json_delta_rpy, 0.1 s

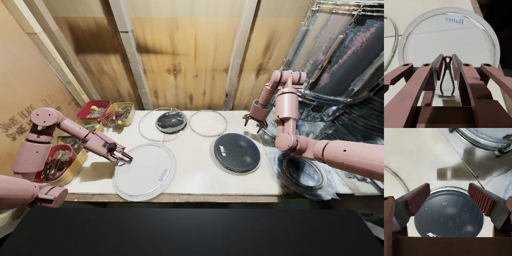R 590 -351 82, 11 -9 -99, -67 -74 -1, 71. L 386 315 65, -8 -60 -79, -99 13 -1, 17. Base. Camera 59 1 643, 69 0 -73, 1 -100 0

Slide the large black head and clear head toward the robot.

{"left": {"position": {"x": 4.4, "y": 18.3, "z": -1.1}, "rotation": {"roll": 0.1, "pitch": 0.1, "yaw": 0.0}, "grip": 0.17}}
